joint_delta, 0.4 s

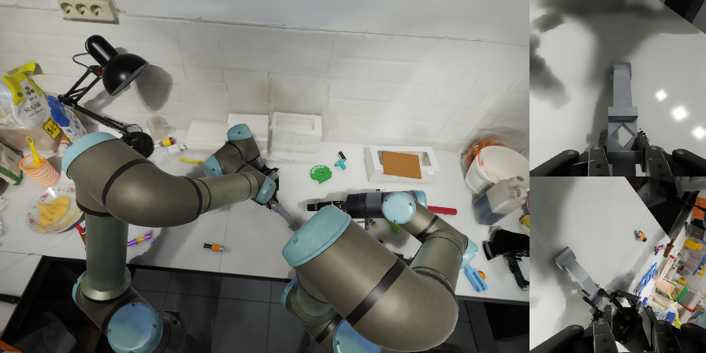R joints 46 -94 130 -80 -43 -85, 388 -181 171, 15 87 -46, -43 48 76, 34. L joints 56 -64 107 -132 -119 -84, 465 -48 46, -31 -38 -87, -78 63 0, 31. Camera -96 -38 1053, 56 2 -83, 6 -100 2

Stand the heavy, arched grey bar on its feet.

R500500500500500500499 L500504501496500500469
